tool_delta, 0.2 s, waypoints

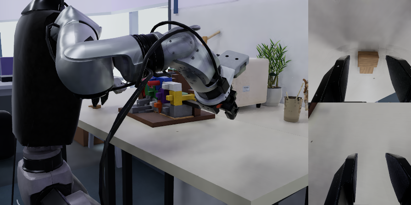R 142 137 620, 42 59 70, 74 22 -63, 34. L -199 216 1120, -23 97 11, -42 0 -91, 44. Camera 236, 0 19 98, 100 0 0

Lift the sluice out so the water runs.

R500500500500500500500 L499501465500501500500
